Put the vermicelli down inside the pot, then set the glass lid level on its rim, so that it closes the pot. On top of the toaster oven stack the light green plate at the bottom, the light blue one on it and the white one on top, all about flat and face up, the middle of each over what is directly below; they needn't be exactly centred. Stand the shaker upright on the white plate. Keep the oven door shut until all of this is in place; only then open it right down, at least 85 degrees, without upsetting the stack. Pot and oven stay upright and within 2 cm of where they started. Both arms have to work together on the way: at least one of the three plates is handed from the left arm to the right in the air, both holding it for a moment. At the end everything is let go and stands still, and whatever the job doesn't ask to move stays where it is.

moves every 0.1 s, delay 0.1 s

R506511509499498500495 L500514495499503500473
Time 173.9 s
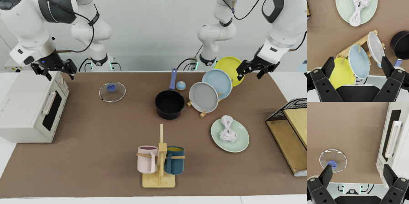C554 R404640377496599511401497490088e403585487 L604639379496600508401497487088e607586492

R511521518499497499495 L500529491499505500473
R521540536497494499495 L501555482497511499474
R529553552496491498500 L501575477496515499491
R535561567495489497500 L502589474496517498500
R537564575494488496500 L503593475496518497500
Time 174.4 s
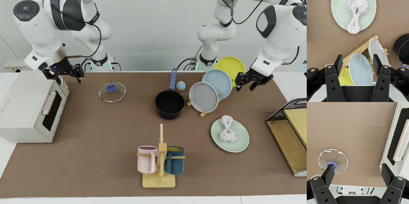C554 R410651382495599511401497485083e403584494 L604654373496600505400496496060e607587489

R536566578493488496500 L504593475496518496500
R534566578493489496500 L504591475495518496500
R534566576493489495500 L504583478496514496500
R534566574493489495500 L504577481497509497500
R533565570494491496500 L503557488499506497500
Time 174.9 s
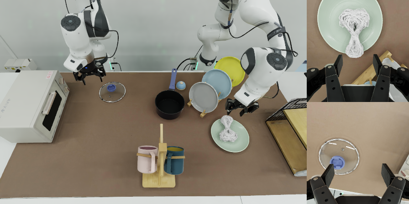C554 R424676406497600506404498471083e402583516 L604690363498600501401497514060e608591479

R531564568495492496500 L503540494499504497500
R524559555496495497500 L502520497499503497500
R518554542496498498500 L502506499498503497500
R510539525496501498500 L502499500498503497500
R506527514497502498500 L503497500498503497500
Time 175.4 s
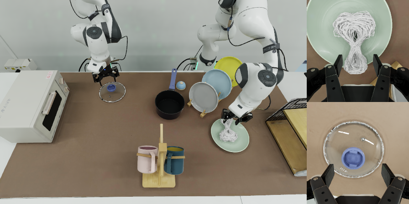C554 R434701426498600502408499462083e401585527 L604704361498600502401498516060e609594472

R504513506498502498500 L503497501498502497500
R504505503498502498500 L503497501498502498500
R505501502499502498500 L502497502
R505500502499502498500 L501498503
R505500502499502498500 L501498504
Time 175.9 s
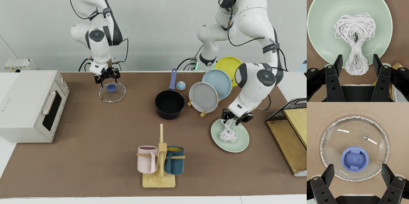C554 R434706428498600501408499462083e401585527 L604703360499600500402499518060e608594472

R505500502499502498500 L502498503
R504500502 L502498502
R503500502 L502499501
R502500502
hold
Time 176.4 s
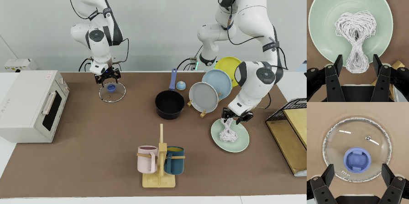C554 R435706428500600501407500463083e401585527 L605703361500600500402500518060e608593473

hold
R499498500
R499498500
R499498500
R499498500
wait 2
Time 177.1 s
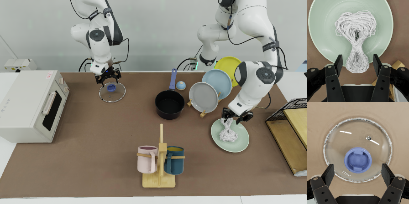C554 R436706428500600500407500464083e401585528 L605703361500600500402500518060e608593474

hold
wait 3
R500502500 L500507499
R500504500 L500514499
R500514500 L501526499
R501524500 L502537499
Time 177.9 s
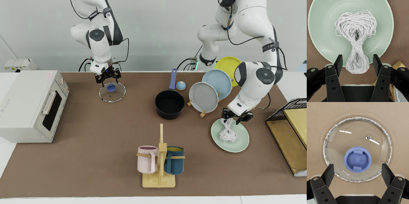C554 R435706429500600500407500464083e401585528 L605703361500600499402500518060e608593473

R502530499 L502541499
R504534499 L503540499
R505530497 L502531498
R505525496 L502522498
R505517496502500500460 L502512498501500499460
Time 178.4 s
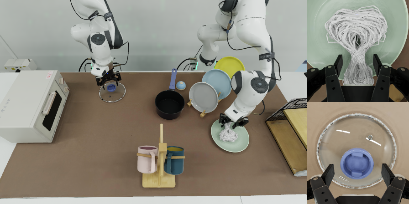C554 R435714430500600498407499464083e402584525 L606717361499600500402499518060e609596468

R505511496502501500460 L502505499500500499460
R504504496501501500460 L500499498500500499460
R503500495501500500460 L499495498500500499460
R503500495501500500460 L499496498500500499474
R503500495501500500460 L499496498500500499477
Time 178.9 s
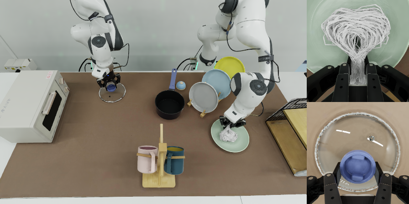C554 R435716430500600499407499464058e402584522 L605719361499600500402499518023e609597467

R503491495501500500460 L499487498500500499477
R503483495 L499479498500500499477
R510469492 L492464499
R517456490 L485451501501501499490
R535450483 L468443502
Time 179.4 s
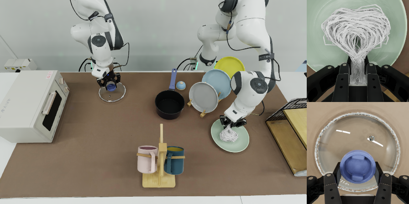C554 R435713429500600500407500464058e402584523 L604715360499600499402499518023e608596468

R551450479 L454440503502502499490
R570455474 L436444506
R582462469 L424450509502501499490
R582472468503500500490 L418459514501501499490
R577481467505500500490 L416466519501501499490
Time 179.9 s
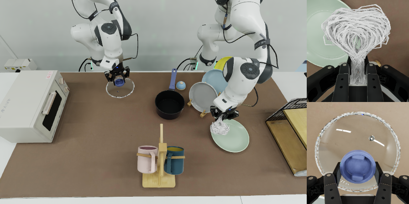C554 R454695423500600496407498464058e403584523 L584696361499600499403499524023e604593475

R558490470506500500490 L419477528502501498490
R541496474505500501490 L422484535502501498490
R522499479504500501490 L426492544502501498490
R511500484503500502490 L430497552501501497490
R504500488502500503490 L439502558501501497490
